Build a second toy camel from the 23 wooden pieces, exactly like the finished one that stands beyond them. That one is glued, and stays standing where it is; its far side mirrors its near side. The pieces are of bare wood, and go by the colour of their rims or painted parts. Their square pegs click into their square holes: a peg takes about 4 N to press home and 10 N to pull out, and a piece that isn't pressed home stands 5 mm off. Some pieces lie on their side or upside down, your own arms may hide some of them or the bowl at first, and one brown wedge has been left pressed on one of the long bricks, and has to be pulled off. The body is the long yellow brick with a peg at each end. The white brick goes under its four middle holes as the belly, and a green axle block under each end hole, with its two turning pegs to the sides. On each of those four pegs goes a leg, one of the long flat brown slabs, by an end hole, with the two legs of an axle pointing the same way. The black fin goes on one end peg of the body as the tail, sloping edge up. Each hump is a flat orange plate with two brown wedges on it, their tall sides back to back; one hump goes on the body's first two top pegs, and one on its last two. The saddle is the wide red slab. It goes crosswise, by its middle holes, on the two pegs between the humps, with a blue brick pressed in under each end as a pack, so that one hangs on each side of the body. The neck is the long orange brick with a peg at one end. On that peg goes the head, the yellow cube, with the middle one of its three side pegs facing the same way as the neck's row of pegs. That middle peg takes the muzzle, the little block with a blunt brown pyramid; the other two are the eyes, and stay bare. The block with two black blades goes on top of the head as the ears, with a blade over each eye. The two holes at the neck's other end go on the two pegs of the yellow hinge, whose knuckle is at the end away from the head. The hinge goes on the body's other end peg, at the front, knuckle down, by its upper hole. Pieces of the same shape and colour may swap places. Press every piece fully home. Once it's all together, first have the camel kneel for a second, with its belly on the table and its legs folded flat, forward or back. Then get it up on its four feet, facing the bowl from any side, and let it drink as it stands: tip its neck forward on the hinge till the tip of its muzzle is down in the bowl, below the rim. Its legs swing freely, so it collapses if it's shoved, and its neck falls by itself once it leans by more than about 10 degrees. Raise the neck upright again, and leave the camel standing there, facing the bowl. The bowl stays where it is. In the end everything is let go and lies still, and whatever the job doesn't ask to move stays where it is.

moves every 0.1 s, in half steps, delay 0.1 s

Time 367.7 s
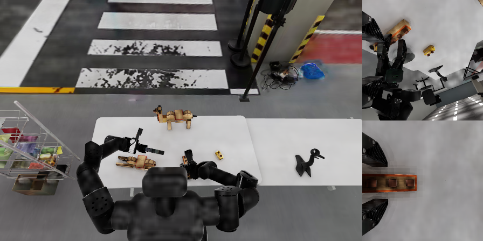C558 R517854372486587548596500527054e588755303 L475813377594533492527413459058e396730327

R498512504
R498512504
R498510504
R500510504
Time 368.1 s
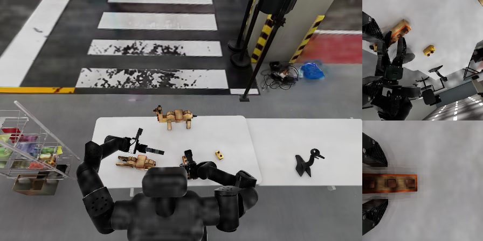C558 R516856373486587548596501527054e587756303 L475813377594533492527413459058e396730327

R500504502
hold
hold
hold
